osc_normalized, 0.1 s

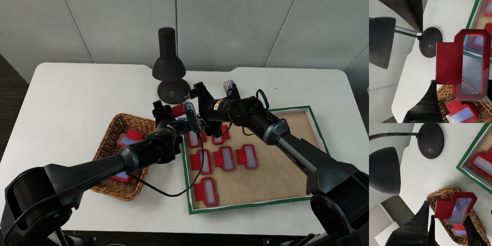R 384 -36 231, 43 48 -76, -68 -38 -62, 89. L 363 45 201, 69 -1 -73, -68 -35 -64, 70. Camera 0 0 889, 46 0 -89, 2 -100 1

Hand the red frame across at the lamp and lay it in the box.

[0.010, 0.028, -0.030, 0.011, 0.003, -0.004, -0.77, 0.000, 0.000, 0.000, 0.000, 0.000, 0.000, -0.17]
